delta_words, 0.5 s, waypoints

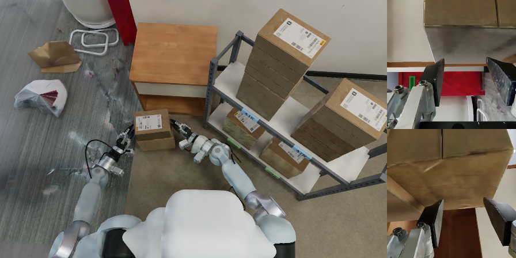R -97 1262 493, -79 6 61, -1 -100 9, 47. L -295 1260 462, 47 9 88, 2 99 -11, 47. Camera 1519, 1 94 34, 100 -1 0

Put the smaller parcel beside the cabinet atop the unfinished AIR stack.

R left 16 up 4 tipaway 0 open 1 L right 16 up 5 away 4 tipaway 0 close 1
